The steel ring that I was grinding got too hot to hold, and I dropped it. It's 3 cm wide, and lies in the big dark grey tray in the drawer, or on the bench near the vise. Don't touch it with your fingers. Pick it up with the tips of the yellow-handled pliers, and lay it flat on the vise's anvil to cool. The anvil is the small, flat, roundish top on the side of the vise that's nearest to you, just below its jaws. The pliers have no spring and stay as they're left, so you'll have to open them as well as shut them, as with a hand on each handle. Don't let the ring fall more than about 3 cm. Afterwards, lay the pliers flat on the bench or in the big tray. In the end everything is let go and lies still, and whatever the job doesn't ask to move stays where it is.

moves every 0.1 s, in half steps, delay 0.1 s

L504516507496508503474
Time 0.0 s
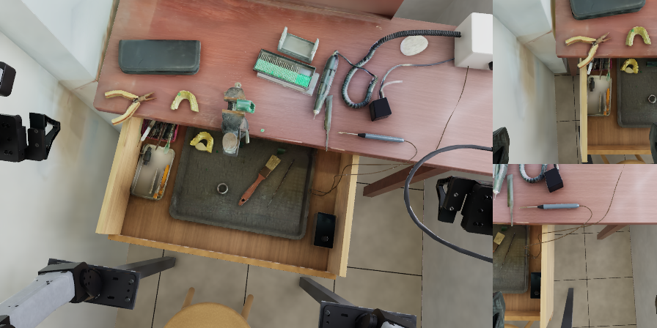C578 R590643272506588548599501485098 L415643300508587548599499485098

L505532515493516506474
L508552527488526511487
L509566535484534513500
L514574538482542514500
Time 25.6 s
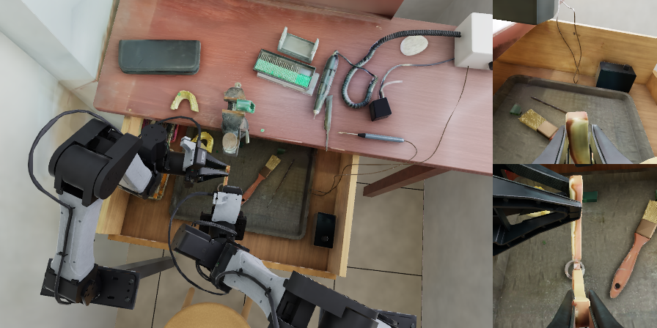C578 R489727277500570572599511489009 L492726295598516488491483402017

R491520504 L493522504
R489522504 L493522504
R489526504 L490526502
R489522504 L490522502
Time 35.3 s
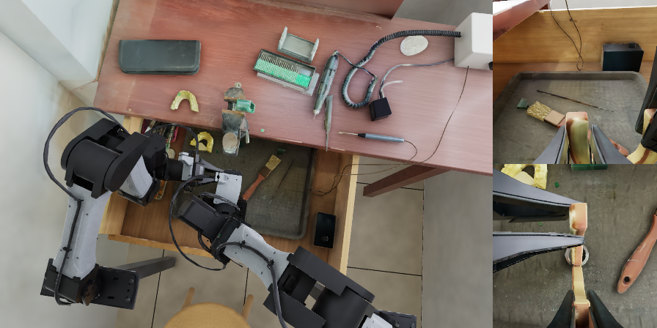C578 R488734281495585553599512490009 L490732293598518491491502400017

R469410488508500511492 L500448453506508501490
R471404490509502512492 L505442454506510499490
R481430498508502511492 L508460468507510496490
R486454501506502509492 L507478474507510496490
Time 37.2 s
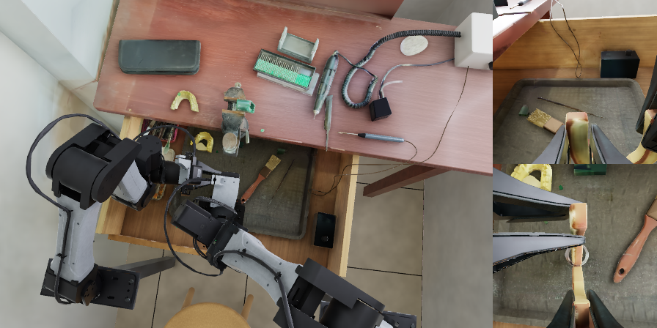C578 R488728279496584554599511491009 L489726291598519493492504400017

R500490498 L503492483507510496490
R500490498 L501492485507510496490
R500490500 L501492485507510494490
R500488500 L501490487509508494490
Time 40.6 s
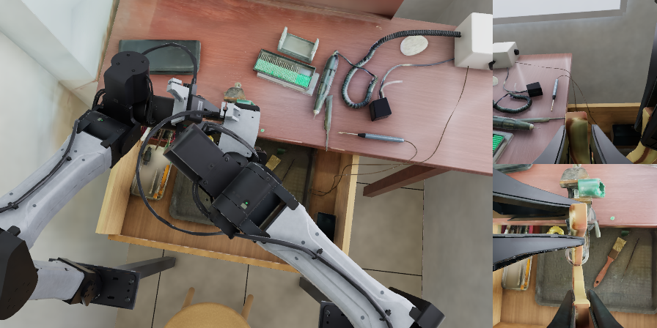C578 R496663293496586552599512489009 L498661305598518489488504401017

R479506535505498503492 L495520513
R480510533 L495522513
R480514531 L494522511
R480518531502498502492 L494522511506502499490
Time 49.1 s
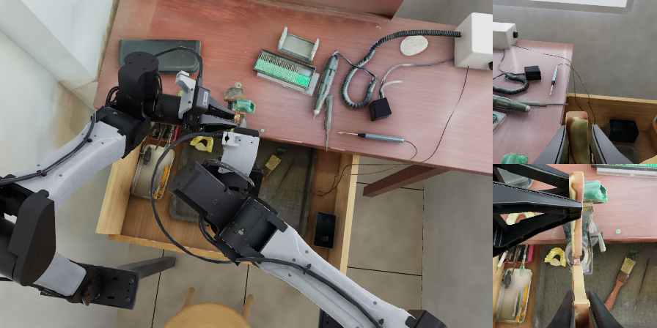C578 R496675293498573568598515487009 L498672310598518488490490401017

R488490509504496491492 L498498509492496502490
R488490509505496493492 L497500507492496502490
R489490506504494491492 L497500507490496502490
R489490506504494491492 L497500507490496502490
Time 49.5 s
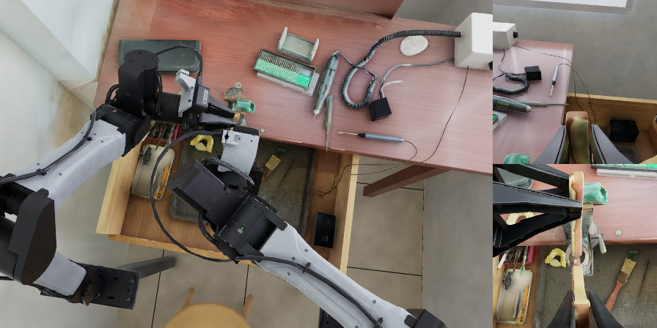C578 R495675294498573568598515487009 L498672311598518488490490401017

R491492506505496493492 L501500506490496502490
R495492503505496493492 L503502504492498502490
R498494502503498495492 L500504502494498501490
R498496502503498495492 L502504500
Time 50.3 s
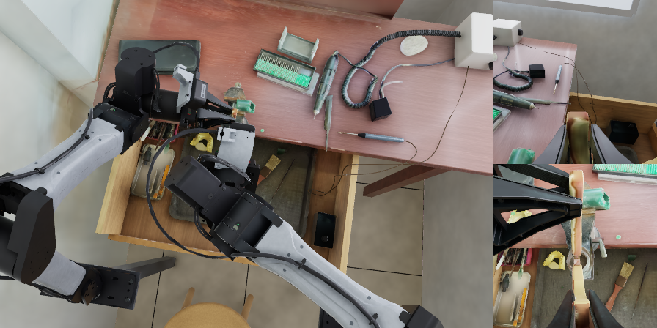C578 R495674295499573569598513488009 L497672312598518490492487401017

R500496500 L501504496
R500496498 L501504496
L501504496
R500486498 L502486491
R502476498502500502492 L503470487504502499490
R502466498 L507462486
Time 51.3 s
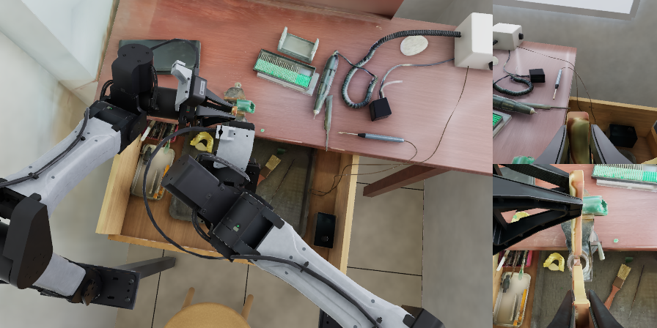C578 R495670295500572569599511488009 L497668312598517490492487401017

R502460500 L513452485
R502472500501500504492 L510466488
R500482500 L507480492502502500490
R498490500 L505492495
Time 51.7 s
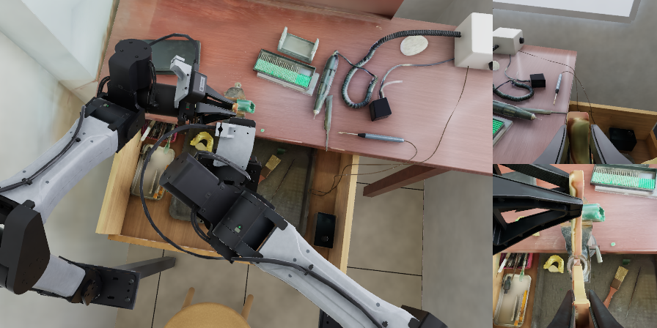C578 R495666295501572570599511488009 L498664312598517490493487401017

R498494500 L503500495
R498494500499500504492 L502504498
R498496500 L502504498
R498496500 L501504496
R498496500 L502504498
R498496500 L502504498
R498496500 L502504498
R498496500 L502504498
R498496500 L502504498
R498496500 L502504498
R500494500500500502540 L502498498
R500492500500500500540 L502494498502500500490
R503480477498502498533 L502482500
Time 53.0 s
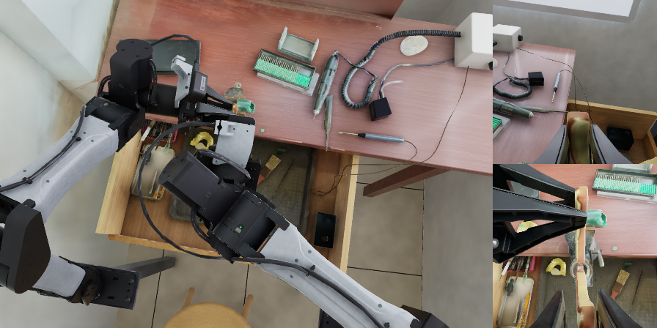C578 R494661297498569573598514489047 L498666312598519490493483402017

R510484451492502493509 L499462496509500496490
R519476435489502496500 L496460499505498497490
R530470430490502500500 L492458500502494498490
R536472437488504502500 L490454502501492496490
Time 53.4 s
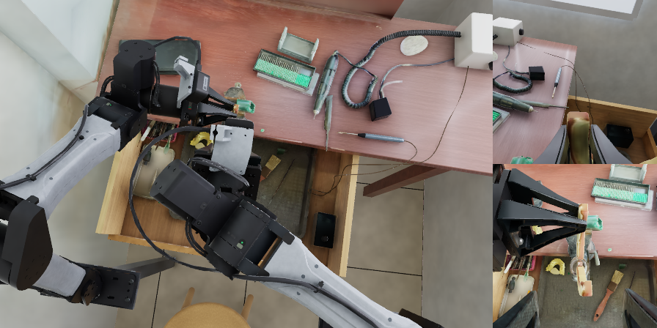C578 R496655291501570572599509490055 L498667313598520491494482402017

R553488452488504502500 L484456503499488496490
R568508463486504501500 L478458504497484496490
R585526466483504495500 L474460503494482499490
R595542468478502490500 L471462506492480500490
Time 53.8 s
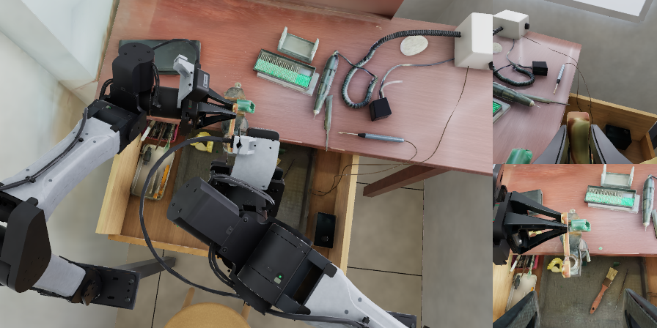C578 R506644285499568573598514489055 L497669313598522495501475403017

R592552471473500489500 L466464511492476500490
R588558472473498489500 L462468514489472498490
R586558472471496490500 L461468516489472498490
R586558470471494490500 L461468516487470499490
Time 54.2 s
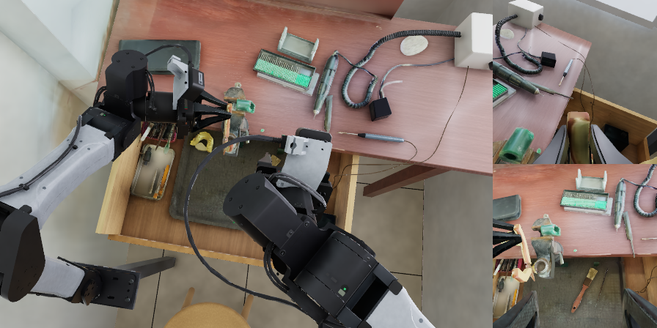C578 R520642284502569572598513486055 L494670314597524503511467406017

R583558468472494492500 L459468517487470499490
R581560469470492492500 L459468517487470499490
R579560469468492492500 L459470519487470499490
R577562470468492492500 L461470518489470498490
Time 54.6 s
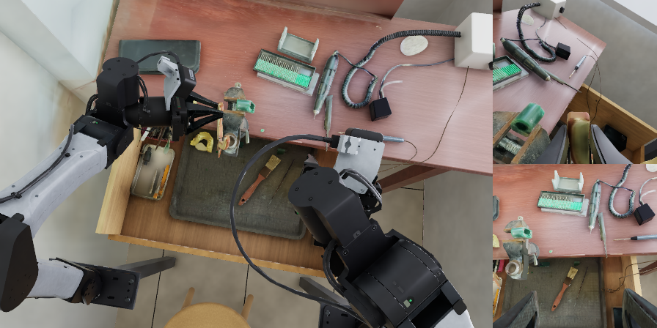C578 R536640282504572570598510484055 L490673316595528513525456414017

R573562468468490494500 L459472519489468498490
R571562469468490494500 L457472519487468497490
R563562469467488497500 L459470519489470496490
R561562471467488499500 L455474520487466497490
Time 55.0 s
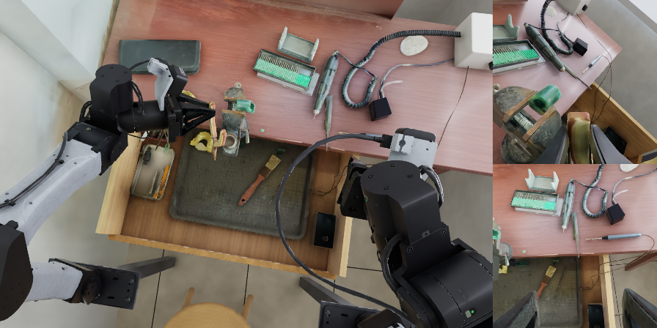C578 R552639281508574567598506482055 L485676317592533522537447424017

R562562473467488501500 L449478521483462497490
R532562475470486502500 L459472517489470498490
R517560476472486504500 L457476519487468499490
R518558478473488506500 L453480518485464497490
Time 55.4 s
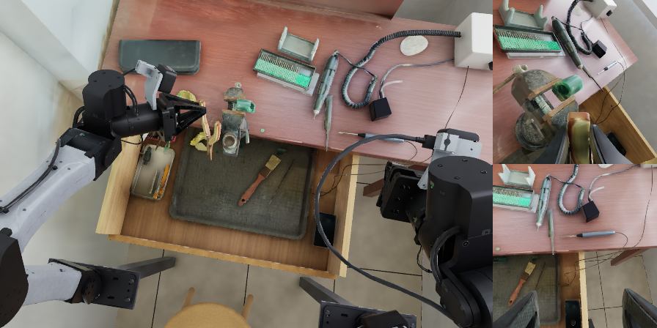C578 R564640279510577563598502482055 L481679319587538531549439438017

R512556479475492507500 L444488518479460498490
R494554483477490509500 L441490520477456499490
R482552483480492510500 L441488522477456499490
R483552485480494512500 L441488522477456499490
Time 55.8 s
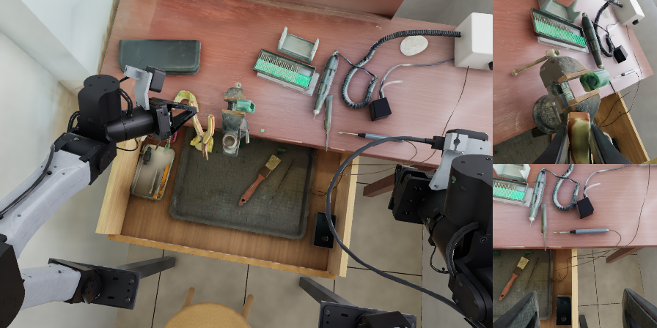C578 R568640278510578561599500485055 L473685320578548540562432461017

R485552485480496512500 L439488521480454500490
R485552485480496512500 L439490521480454500490
R487546486482498510500 L439488521480454500490
R490532492487500507500 L439488521480454500490
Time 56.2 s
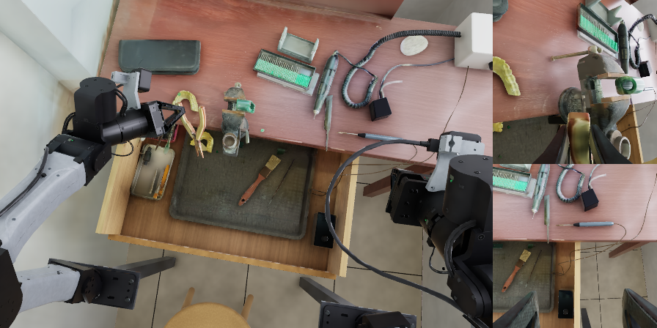C578 R567643277506581558599502486055 L467689321569557545569430484017

R493518497493500504500 L439484523482454500490
R498512500 L442478524484454499490
R500508500 L443474528484454501490
R500506502 L443470532486454501490
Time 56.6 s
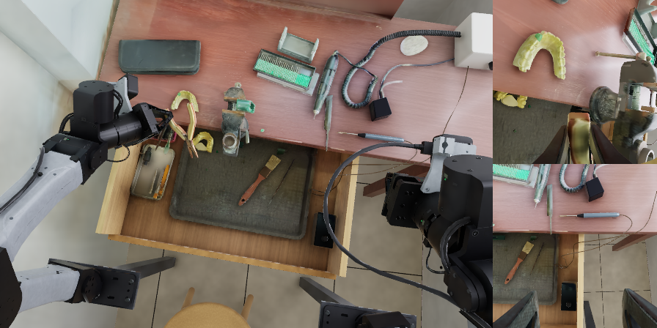C578 R566646276504583555599504487055 L458697320554571544573434517017

R500504502 L445464540488454500490
L445468540486454501490
L445476538484454503490
L444478536484452503490
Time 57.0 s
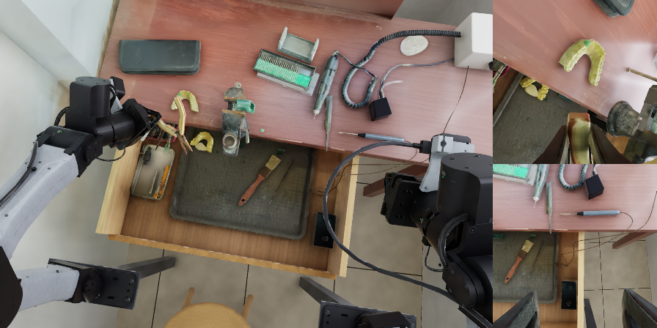C578 R566647276504584554599504486055 L452699321544579543570440539017

L444478536485452505490
L444476536485452505490
L447476538487452505490
L447478538487452505490
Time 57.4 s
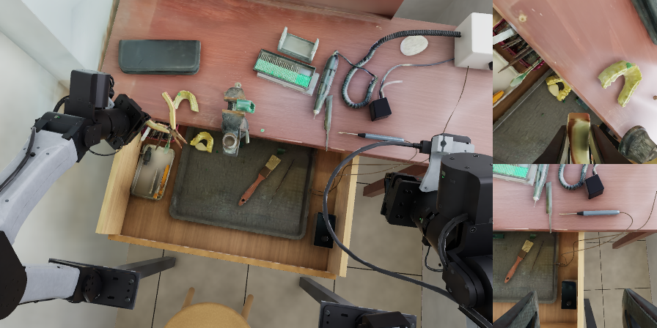C578 R566647276504584554599504486055 L445702321531588535563453562017

L447480538485452507490
L447480540485452507490
L449482541487452507490
L449482541487452507490
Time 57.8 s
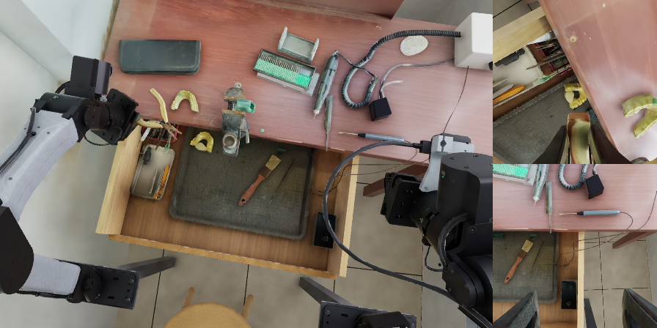C578 R566647276505584554599504486055 L439705322520595525550469581017

L451486541488452509490
L452488543488452509490
L452494545488452509490
L450498545488450509490
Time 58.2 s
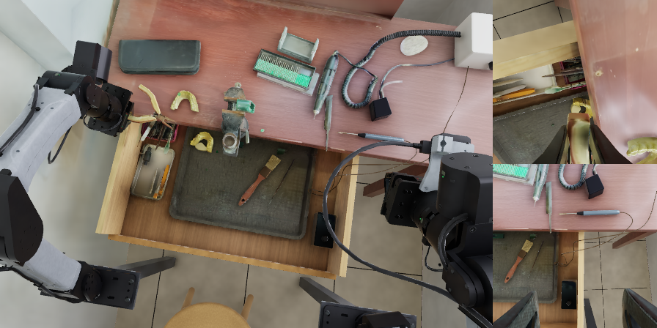C578 R566647276505584554599504486055 L433709324511599512533485593017

L454504544488452511490
L458506543492454510490
L467496539499466506490
L470494535503472505490
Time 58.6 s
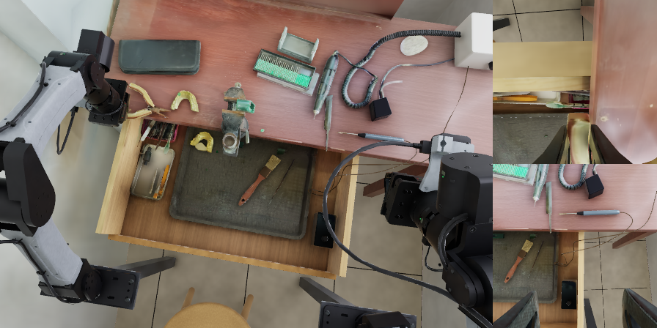C578 R566647276505584554599504486055 L429715327504600500514499599017

L474490534505476505490
L476492532503478505490
L475492528503480504490
L477494527505484503490
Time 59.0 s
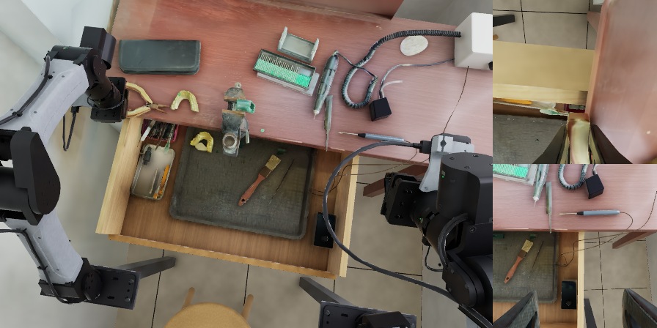C578 R566647276505584554599504486055 L428717329503600497505503600017

L476500523505486503490
L476504521505486505490
L475510519503486505490
L475508515501488506490
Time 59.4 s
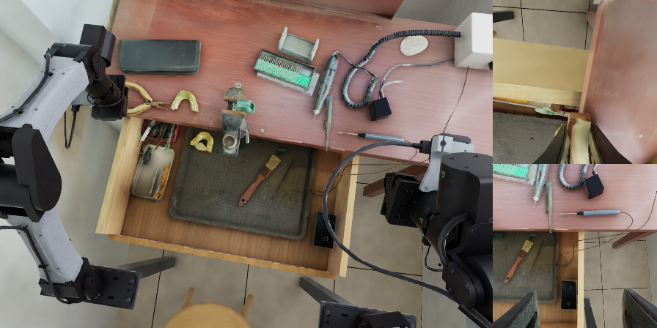C578 R566647276505584554599504486055 L428717331504600497502503600016

L472508512501488506490
L471508510502490508490
L471508508502490508490
L471508508502490508490
L471508508502490508490
L471508508502490508490
L471508508502490508490
L471508508502490508490
L487502505501496504521
L502496502502500500521
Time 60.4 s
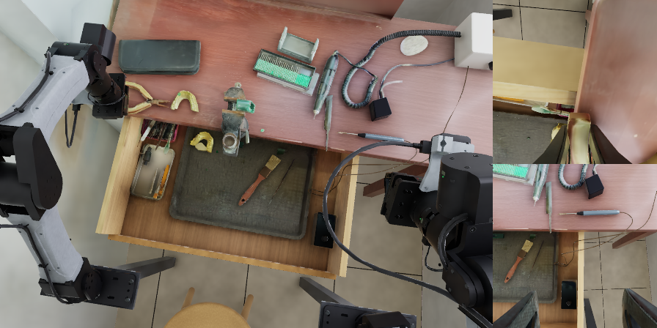C578 R566647276505584554599504486055 L428718331504600497501503600019

L500494502502500500516
L500492508
L495470507
L495450507
L494418511506500499500
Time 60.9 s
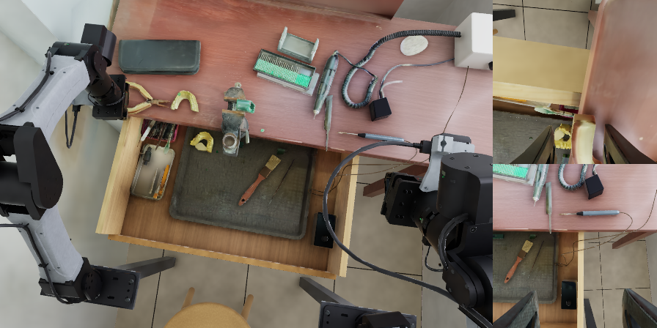C578 R566647276505584554599503486055 L428718330504600495501505600035

L495386526512500500500
L496372531516500499500
L496370531520498498500
L495400527520498498500
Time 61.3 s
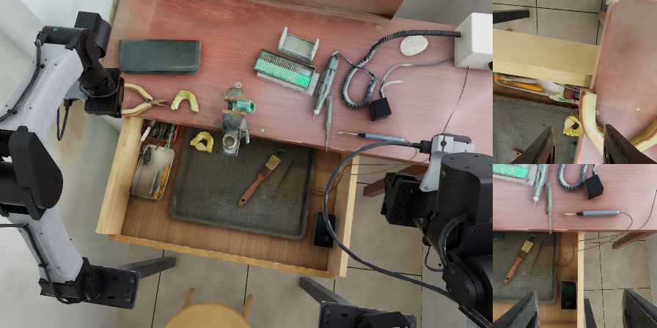C578 R566647276505584554599503486055 L428705329503599490501510599035

L497428523520500498500
L495444517516500499500
L495448515516500499500
L495448517516500499500
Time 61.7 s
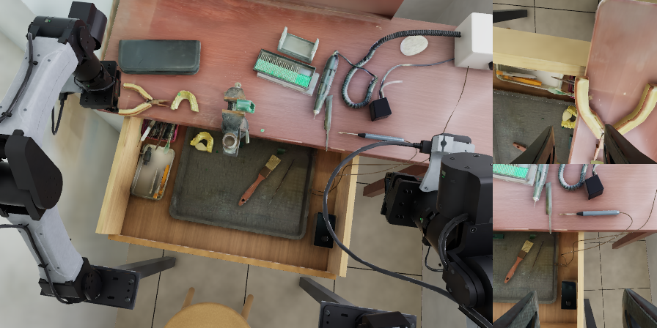C578 R566647276505584554599503486055 L428702330503600491501509600035

L495450517516500499500
L497456513516500499500
L497468507510500498500
L496486503
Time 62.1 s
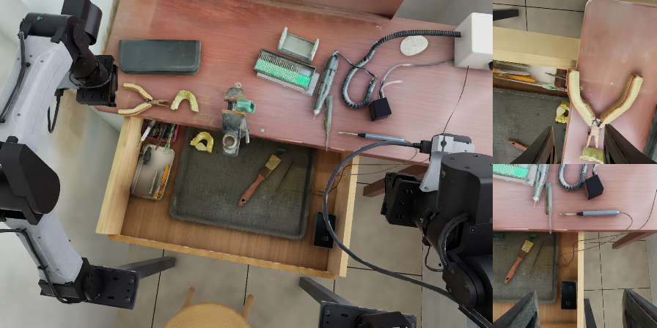C578 R566647276505584554599503486055 L428697332504600497501503600035

L496502503
L498508498
L498506500
L498506498
L498506498
L498506500
L498506500
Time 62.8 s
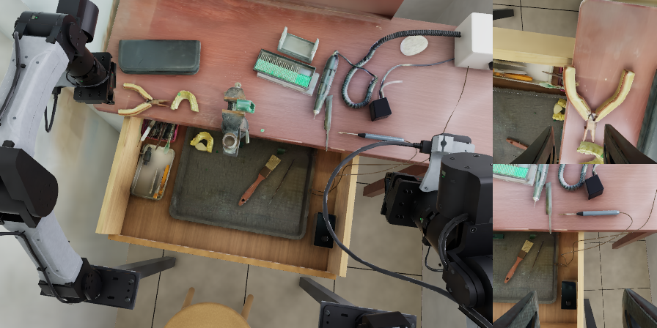C578 R566647276505584554599503486055 L428695332504600499501501600035

L500506500
L500506500
L500506500
L500506500
L500506500
L500506500
hold
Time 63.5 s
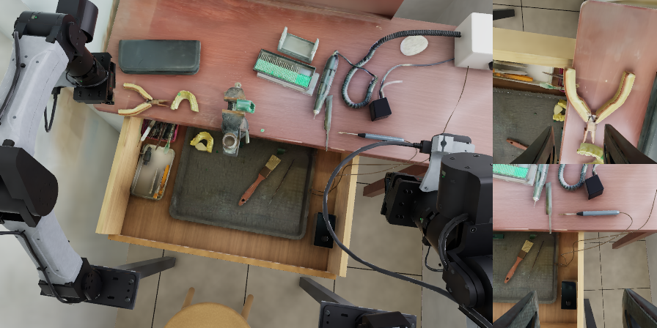C578 R566647276505584554599503486055 L428695332504600499501501600035

hold
hold
hold
hold
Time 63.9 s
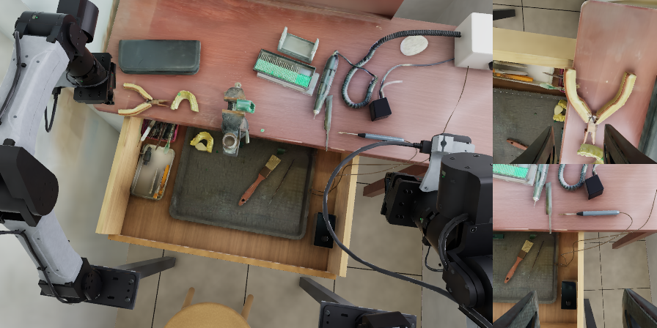C578 R566647276505584554599503486055 L428696332504600498501502600035

hold
hold
hold
hold
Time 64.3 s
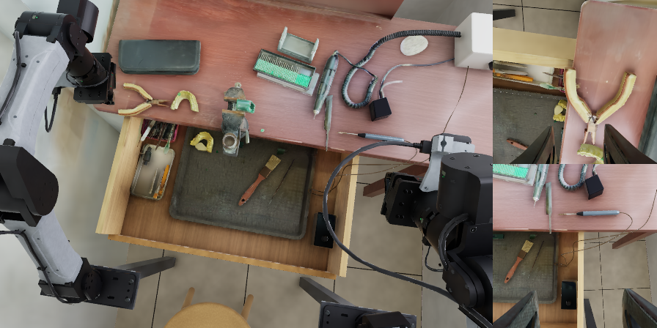C578 R566647276505584554599503486055 L428696332504600498501502600035

hold
hold
hold
hold
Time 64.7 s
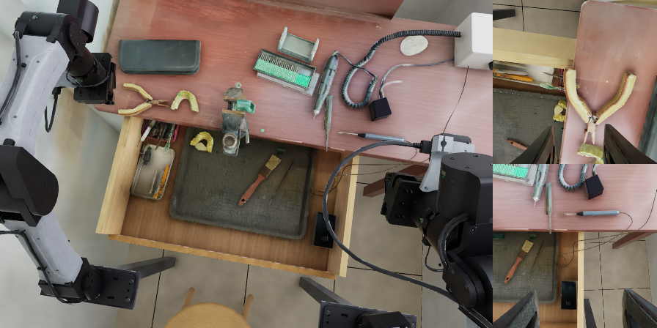C578 R566647276505584554599503486055 L428696332504600498501502600035

done
